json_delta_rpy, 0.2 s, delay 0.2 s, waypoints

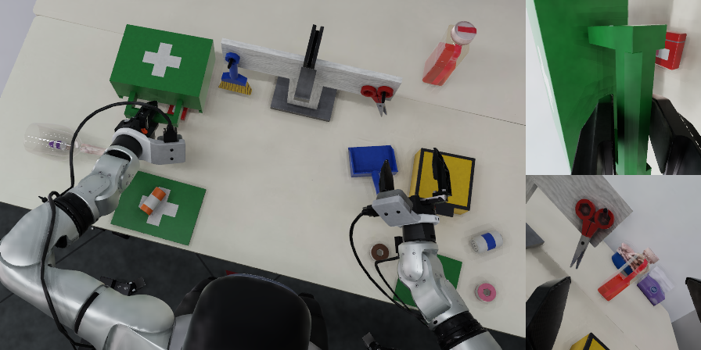R 354 -176 160, 96 27 0, 19 -68 70, 80. L 362 274 83, 85 -4 -52, -52 -1 -85, 19. Camera 74 -2 940, 25 6 -97, 24 -97 0

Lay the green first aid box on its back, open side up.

{"right": {"position": {"x": 0.0, "y": -0.4, "z": 0.1}, "rotation": {"roll": -0.2, "pitch": -0.2, "yaw": 0.1}, "grip": 1.00}, "left": {"position": {"x": 9.6, "y": 1.9, "z": 52.2}, "rotation": {"roll": -0.8, "pitch": -2.6, "yaw": -0.2}, "grip": 0.00}}
